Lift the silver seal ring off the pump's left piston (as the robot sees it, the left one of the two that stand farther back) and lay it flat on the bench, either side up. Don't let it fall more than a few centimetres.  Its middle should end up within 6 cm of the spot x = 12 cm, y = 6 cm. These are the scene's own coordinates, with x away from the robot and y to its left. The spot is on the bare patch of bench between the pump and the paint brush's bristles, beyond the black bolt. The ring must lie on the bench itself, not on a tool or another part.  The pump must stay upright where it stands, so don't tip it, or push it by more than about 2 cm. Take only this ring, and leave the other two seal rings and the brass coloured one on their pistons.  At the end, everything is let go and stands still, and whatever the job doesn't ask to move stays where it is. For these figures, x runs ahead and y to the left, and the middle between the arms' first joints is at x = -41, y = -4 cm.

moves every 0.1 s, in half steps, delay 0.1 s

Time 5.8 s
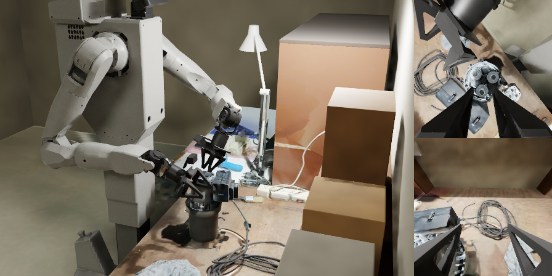C520 R500689624586539468466499406089e353674684 L498683659459587472444500583035e511649782

L499518503
L496518501
L496520501
L496516501
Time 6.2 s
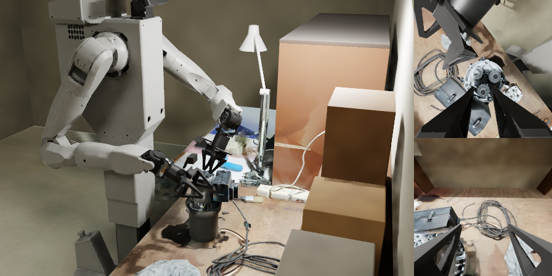C520 R500689624586539468466499406089e353674684 L499685659459586471443500582035e510650782

L496512501
L496510501
L497508503
L497508503
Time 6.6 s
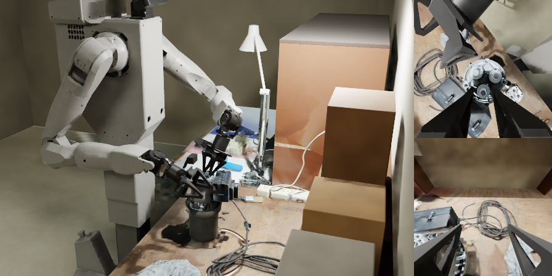C520 R500689624586539468466499406089e353674684 L499686659459586471443500582035e510650782

L496506501
L496506501
L496506501
L496506501
L496504501
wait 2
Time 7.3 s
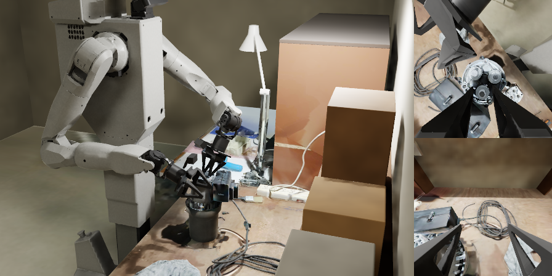C520 R500689624586539468466499406089e353674684 L499687660458586472443500582035e510651782

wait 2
L500500500500500500495
L500500500500500500495
L500500500500500500492
L500500500500500500492
